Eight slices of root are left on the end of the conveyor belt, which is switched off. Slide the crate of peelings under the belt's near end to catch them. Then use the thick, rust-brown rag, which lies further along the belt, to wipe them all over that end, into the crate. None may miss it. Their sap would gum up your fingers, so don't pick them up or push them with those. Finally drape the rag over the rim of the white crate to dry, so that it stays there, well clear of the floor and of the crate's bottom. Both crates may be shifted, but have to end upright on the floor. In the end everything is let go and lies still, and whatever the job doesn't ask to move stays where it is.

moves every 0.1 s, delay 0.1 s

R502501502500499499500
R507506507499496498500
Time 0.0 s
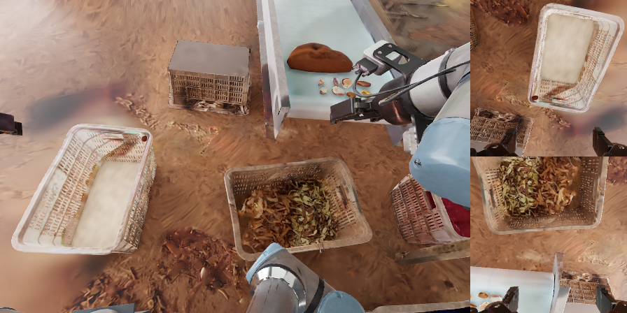C559 R567588326492588548401498488088 L396586305494587548401502485088

R516513515498492496500
R526523526496487493500
R535535536494481490500
R544547546493476488500
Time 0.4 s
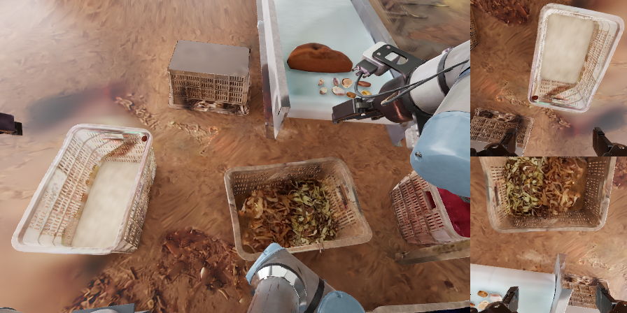C559 R570591330493589546401501483088 L396586305494587548401502485088

R550561553492470486500
R555575559491465485500
R557589562489461484500
R557603563488458484500
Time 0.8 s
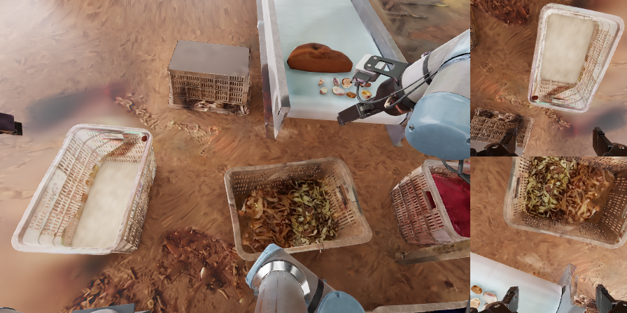C559 R582604342493592539409510460088 L396586305494587548401502485088

R542583548491467487500
R540592546490465488500
R537602544490462488500
R536618543488458488500
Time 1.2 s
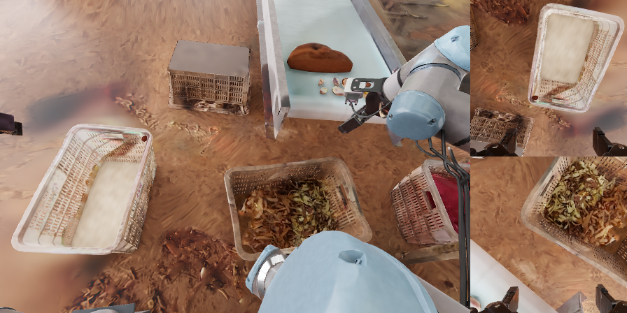C559 R593626356494596528427515433088 L396586305494587548401502485088

R527596533491466491500
R524604529490464491500
R520610525490463492500
R518620521489460492500
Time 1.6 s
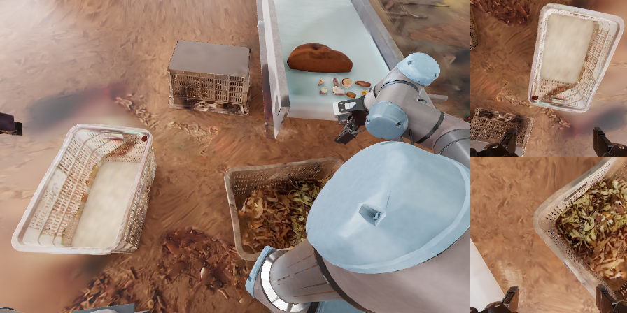C559 R601651365495598519453514413088 L396586305494587548401502485088

R514625516488459492500
R510623510489460493500
R506614505489463495500
R503600501491468496500
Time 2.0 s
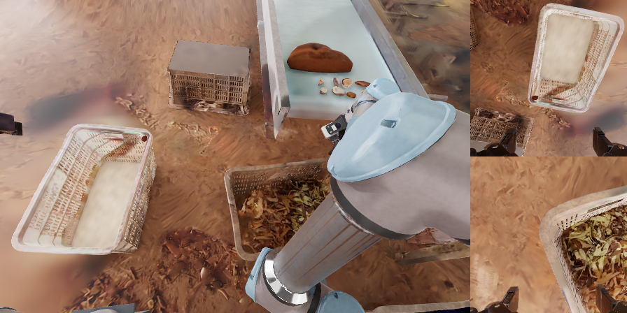C559 R605680370498600508485508401088 L396586305494587548401502485088

R500581498492474497500
R499559497494481498500
R499538497496488499500
R499522498498493500500
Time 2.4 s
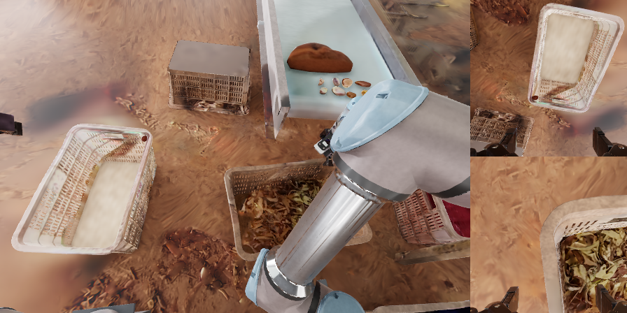C559 R605700370500600501508501400088 L396586305494587548401502485088

R499512499499496500500
R499506500
R499504500
R499502500
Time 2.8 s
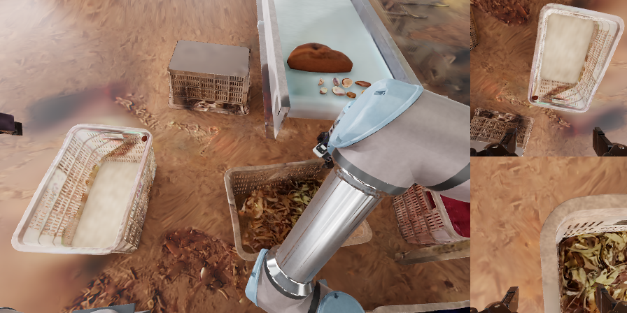C559 R605704369500600500512500401088 L396586305494587548401502485088

hold
hold
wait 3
R501506500500500500492
R501512501500501500492
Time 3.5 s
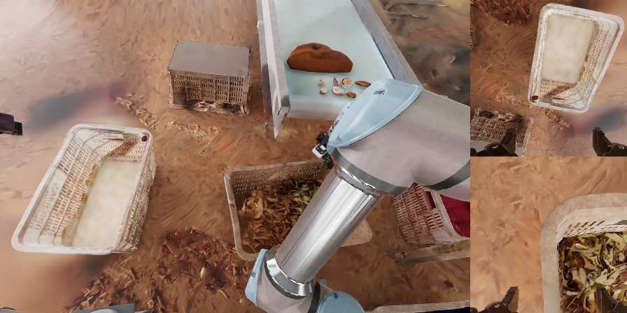C559 R605705369500600500513500401088 L396586305494587548401502485088

R501517501500501500492
R501518502
R500519501500500500473
R500519501500500500478
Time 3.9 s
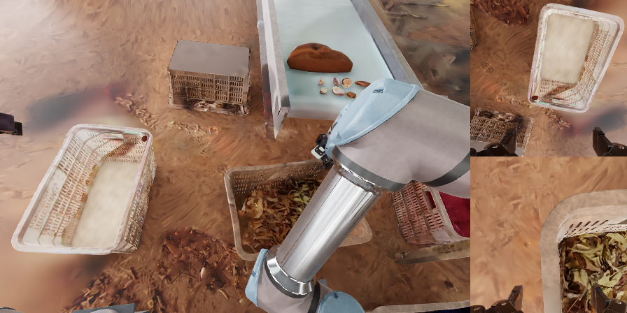C559 R605708369500600500512500401080 L396586305494587548401502485088

R500518501500500500478
R500517501500500500478
R500516501500500500486
R500514501
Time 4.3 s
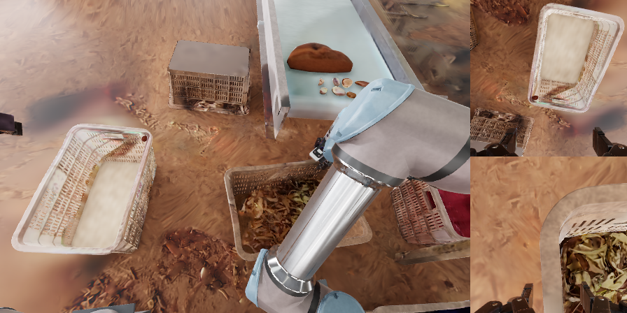C559 R605713370500600500512500401057 L396586305494587548401502485088

R500513501
R500511501
R501510501500500500491
R501509501500500500491
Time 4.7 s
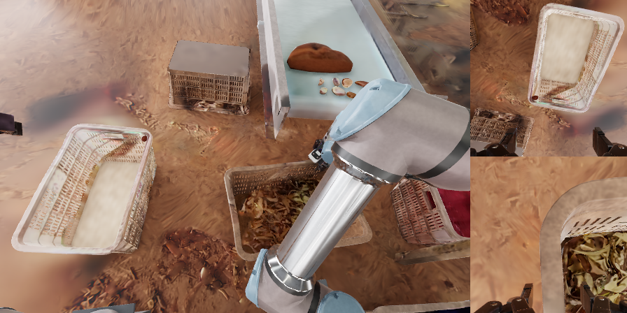C559 R605716370500600500513500401058 L396586305494587548401502485088

R501508501500500500491
R501507501
R501506501500500500495
R501506501
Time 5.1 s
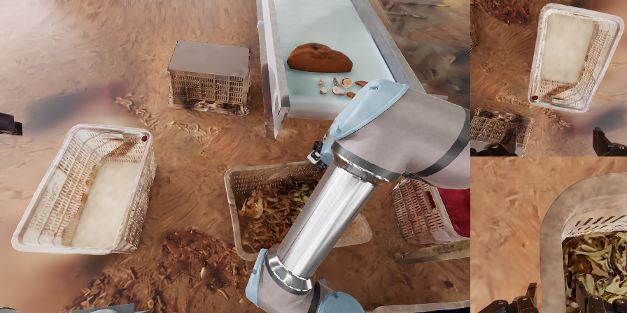C559 R605718370500600500513500401048 L396586305494587548401502485088

R501505501
R501505501
R501504501
R501504501
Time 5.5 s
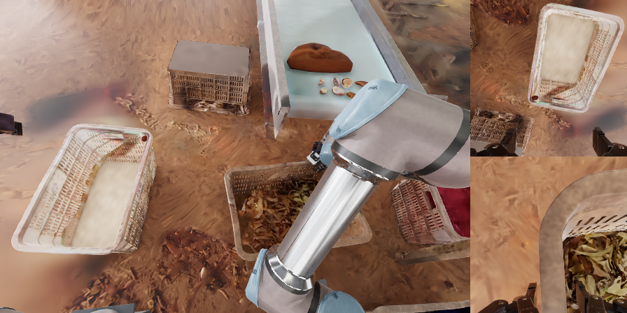C559 R605719370500600500513500401048 L396586305494587548401502485088

R501504501
R501504502
R501504502
R501503502
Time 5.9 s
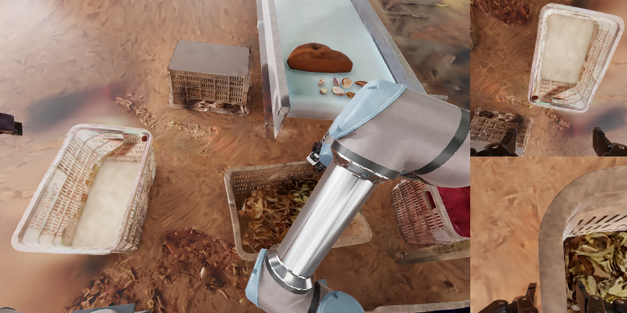C559 R605721370500600499513500401048 L396586305494587548401502485088

R501503501
R500503501
R500504501
R500503501
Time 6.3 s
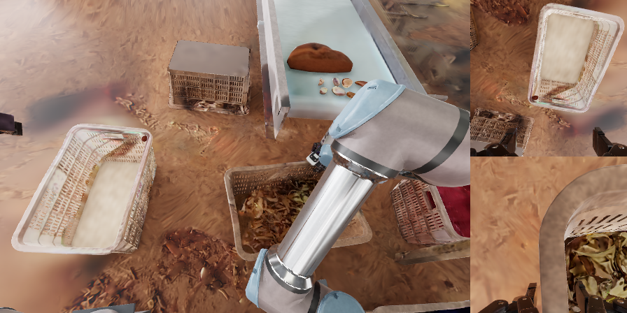C559 R605721370500600500513500401048 L396586305494587548401502485088

R501502501500500499460
R501501501500500499460
R501500501500500500460
hold
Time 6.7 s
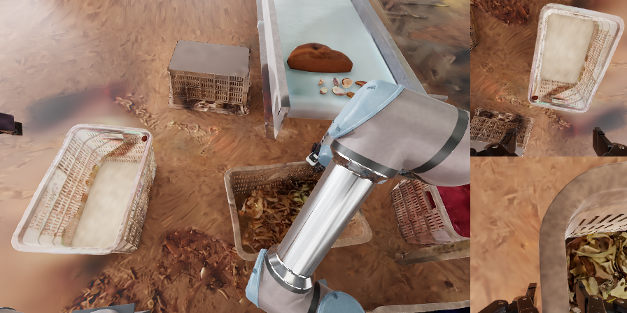C559 R605722370500600499513499401048 L396586305494587548401502485088

R501500501500500500460
R500501499500501500474
R500501499500501500474
R500501499500501500474
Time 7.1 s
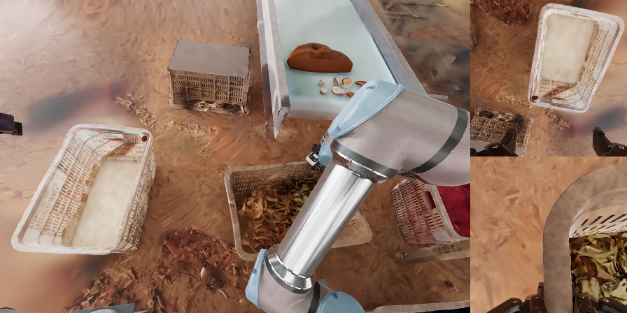C559 R605722371500600500513500401027 L396586305494587548401502485088

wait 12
R500497498501500500490
R500494497502500500490
R501489497503500501490
R502485497505500501490
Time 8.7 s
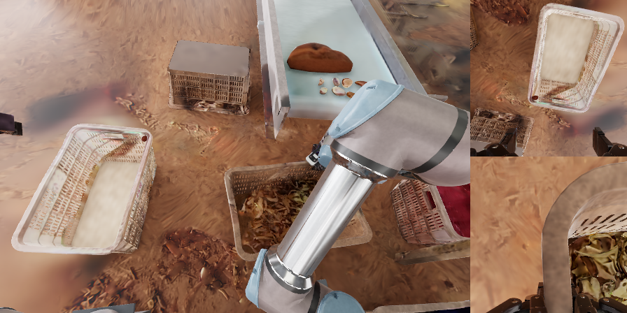C559 R605722370500600501512501401027 L396586305494587548401502485088

R506483500505500501490
R509482503506501501490
R513483507506501501490
R517482511506502500490
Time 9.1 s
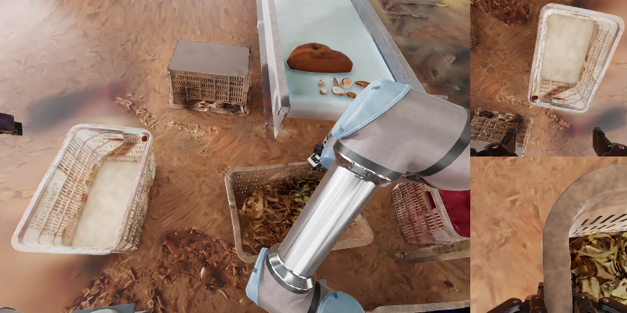C559 R605719369499600503512503401027 L396586305494587548401502485088

R520482515506502500490
R522482516506502499490
R524482518506502499490
R524482517505502499490
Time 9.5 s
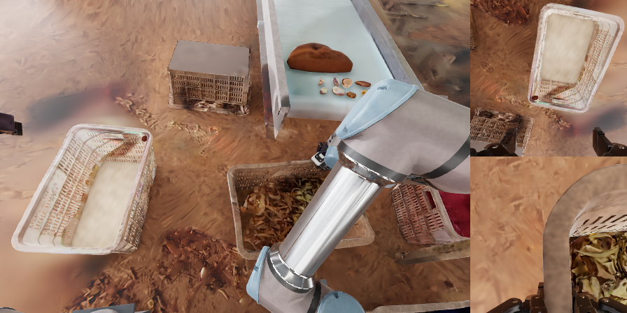C559 R609717370498600506511506401027 L396586305494587548401502485088

R525483517505502499490
R525483517505502499490
R526484517505502499490
R526485517505502499490
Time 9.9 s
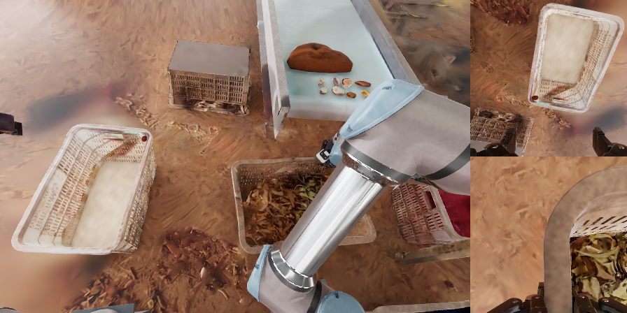C559 R613715373498600509509509401026 L396586305494587548401502485088

R526487517504502499490
R526488516504502499490
R526490516503502499490
R526490516503502499490
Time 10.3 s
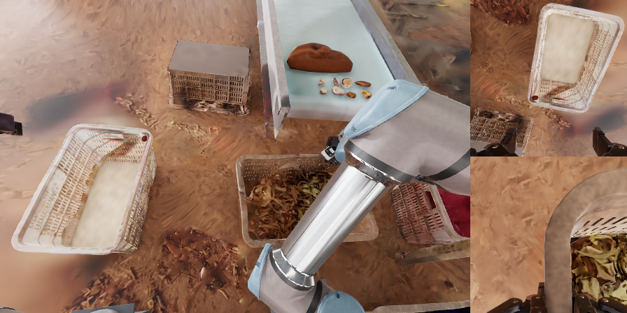C559 R618712376498599511508511401026 L396586305494587548401502485088

R527490516503502499490
R527490516503502499490
R527490516503502499490
R527490515503502499490
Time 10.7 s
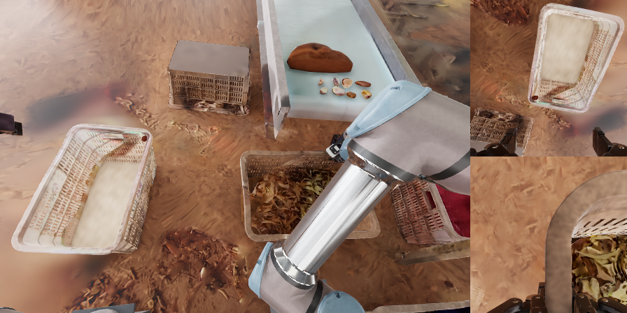C559 R624711379498599512506512401026 L396586305494587548401502485088

R526490515504502499490
R526490516504502499490
R526491516505501499490
R526491517506501499490
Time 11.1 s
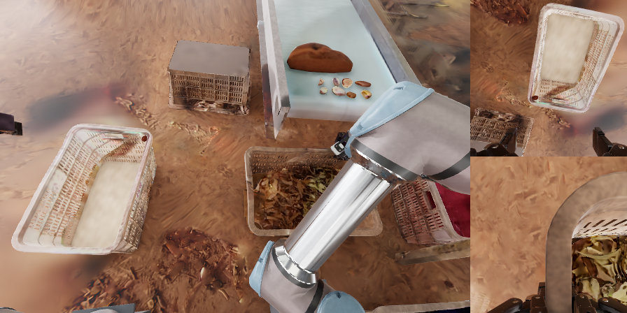C559 R629711382498599514505514401026 L396586305494587548401502485088

R526492518507501499490
R526492519509502499490
R526492520510502499490
R526492520510502499490
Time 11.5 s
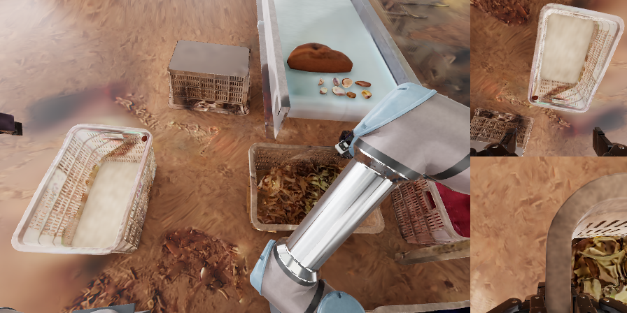C559 R634710385498598517504518402028 L396586305494587548401502485088

R521493517508501499490
R520493517508501499490
R519493517508501499490
R517493515508501499490
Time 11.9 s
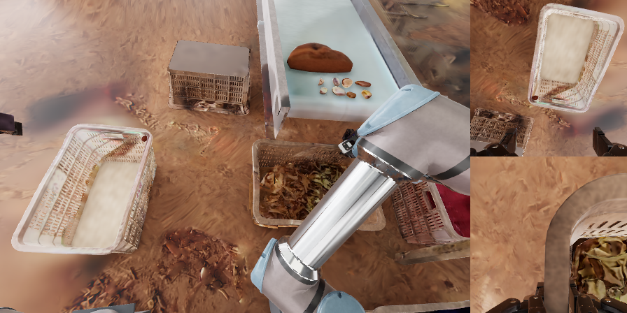C559 R638710388498597523502523403030 L396586305494587548401502485088

R517493516508501499490
R516494516508501498490
R500500500500500500490
R500500500
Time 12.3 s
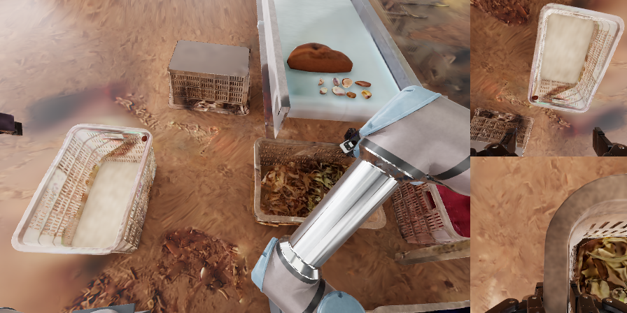C559 R640711390498596527501527404032 L396586305494587548401502485088

R498499498
R498499498
R498499498
R498499498
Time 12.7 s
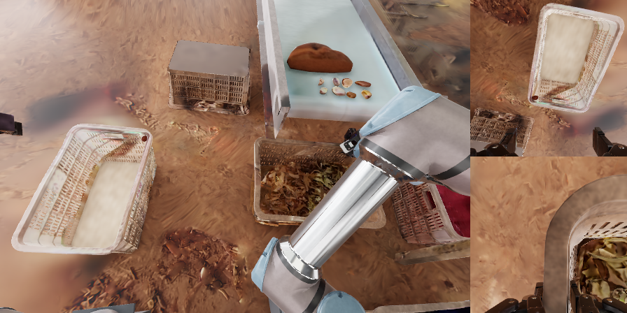C559 R640711390498596526502527404032 L396586305494587548401502485088

R499499499
R499499499
R500498500501500500490
R501496501
R503494503502500499490
R505492505
R507491508504500499490
R510491510505501499490
R512492513507501499490
R513493516508501498490
R512493515507501498490
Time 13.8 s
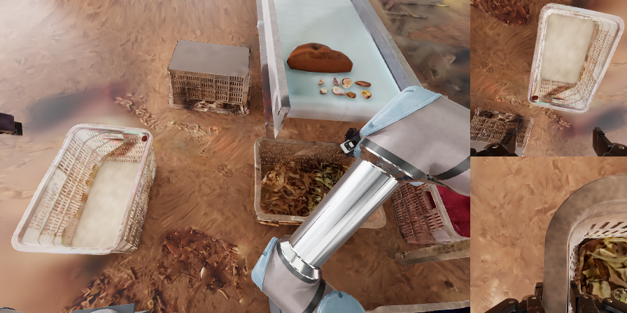C559 R641711391498596528501528404033 L396586305494587548401502485088

R511494514507500498490
R510495514507500498490
R510495514507500498490
R509495512506500499490
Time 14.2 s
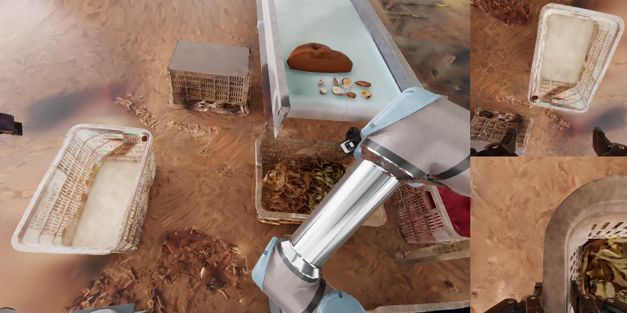C559 R642711393498595532501532405034 L396586305494587548401502485088

R500500500500500500490
R500500500
hold
hold
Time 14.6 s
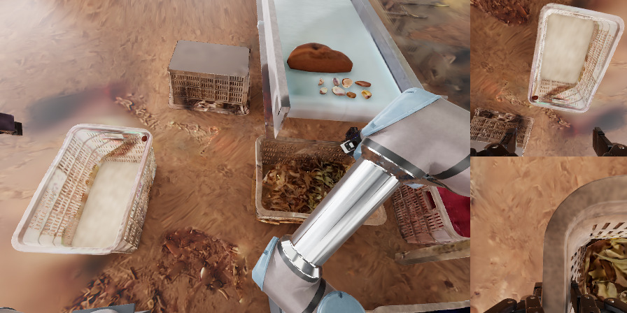C559 R642712394498594533501533406035 L396586305494587548401502485088

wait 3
R500500501
R500501502
R500502504501500499490
R500503506
R500503506
R500503507
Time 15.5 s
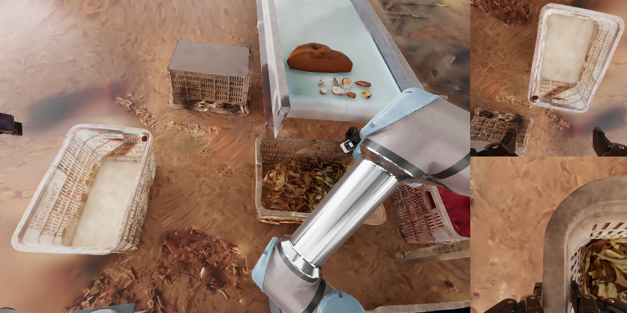C559 R642712394499594533501533406035 L396586305494587548401502485088

R501503507502500499490
R501502507
R501501506
R501501506
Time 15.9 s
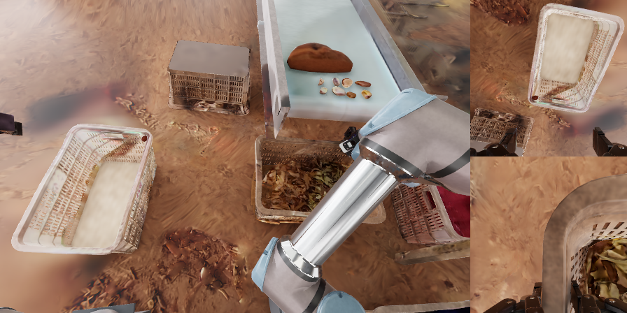C559 R642713395499594534501534406036 L396586305494587548401502485088

R501501506502500500490
R501501507
R501500507
R501500507503500500490
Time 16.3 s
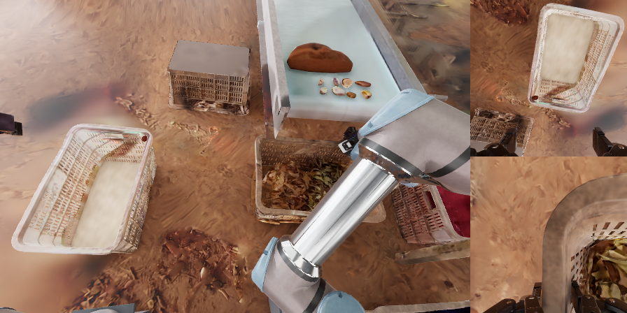C559 R642714396499594534501534406036 L396586305494587548401502485088

R501499506
R501498506
R502498506
R502498506
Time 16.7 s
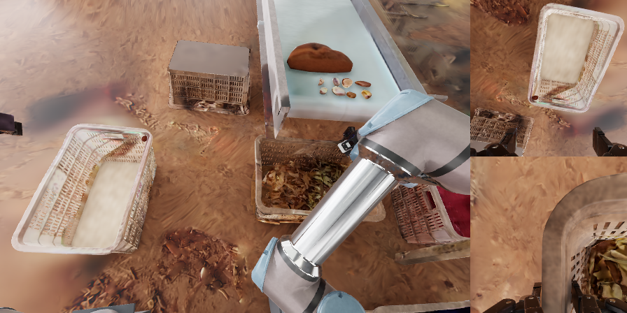C559 R642715397499594535501535406037 L396586305494587548401502485088

R502498506503500499490
R502498506503500499490
R502498506
R502498506
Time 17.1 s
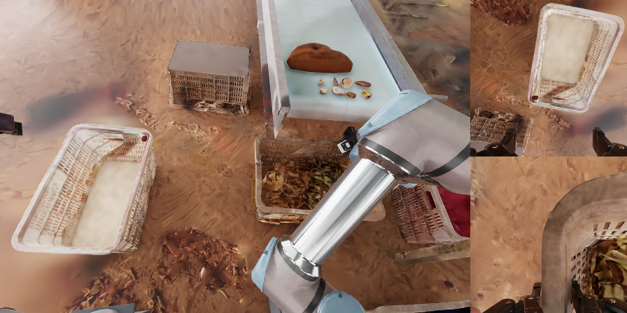C559 R642716398499593536501536407038 L396586305494587548401502485088

R502498506
R502498506503500499490
R502497506
R502497506
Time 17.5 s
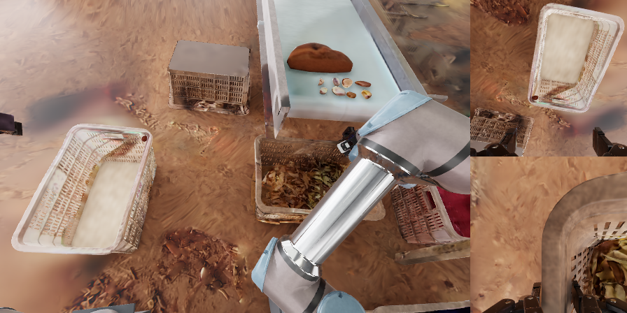C559 R642716398499593537501537407038 L396586305494587548401502485088

R502496505
R502495504
R502495504
R502495504
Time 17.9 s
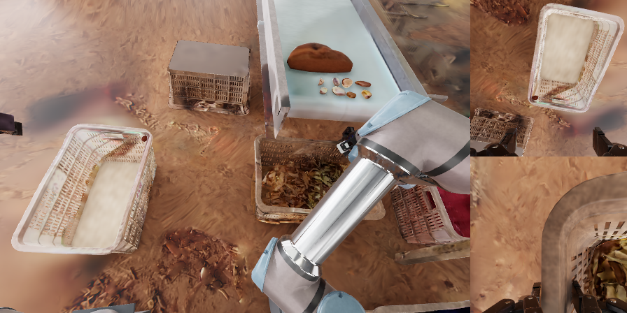C559 R642716398499593538501538407038 L396586305494587548401502485088

R502495504
R502495504
R502495504
R502495504502500500514
R502496503503500499506
R502496503504500499517
R502497503504500499516
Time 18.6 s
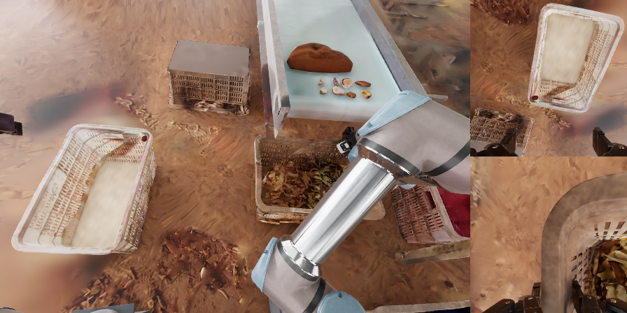C559 R642717399499592538501538408039 L396586305494587548401502485088

R502497502505500499527
R501501498504500500517
R501497494503500500521
R501492490503500500515
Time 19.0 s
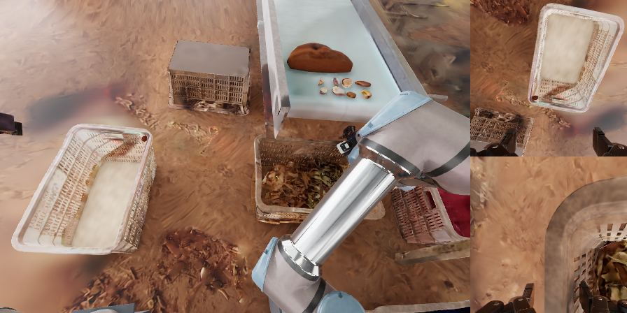C559 R642716399500591542501542409057 L396586305494587548401502485088

R500481481502500500509
R500469474
R500458465501500500496
R500450459501500500494
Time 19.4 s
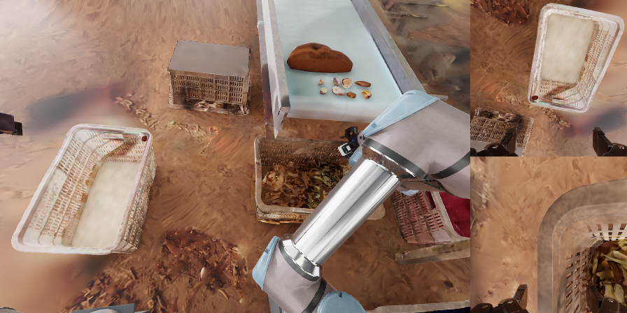C559 R642712395500590543501543410070 L396586305494587548401502485088

R499442455500501500489
R498436455499501500490
R497428457498502500487
R497422460497503501489
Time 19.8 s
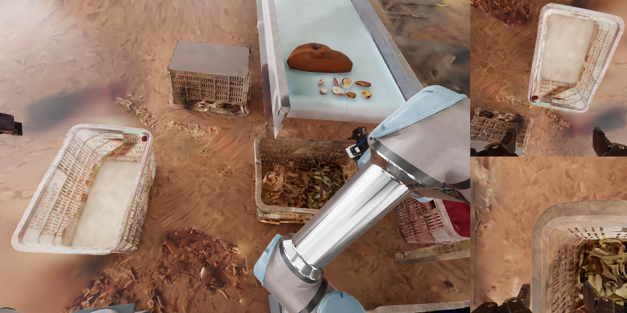C559 R642699385500590543501543410063 L396586305494587548401502485088

R496416463497504501485
R497435472497503501488
R496433473497504501490
R495430479497507502489
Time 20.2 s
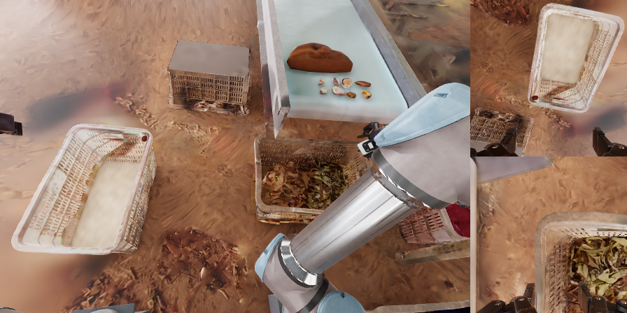C559 R641681377500591541498541409051 L396586305494587548401502485088

R494421482496511504492
R493414490496517506493
R492408497496522507493
R492428500497518506493
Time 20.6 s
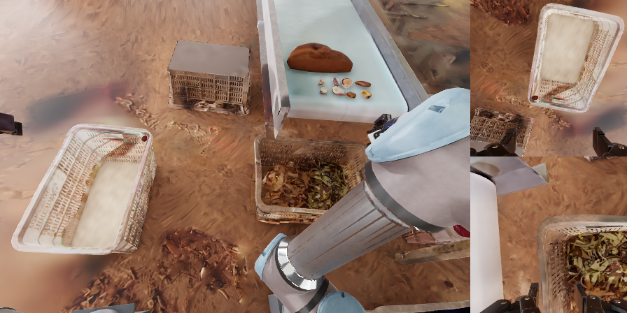C559 R640664373501593538489538408043 L396586305494587548401502485088

R491427503498520507495
R490425505498522508500
R490418507498525509495
R489411509497527510500
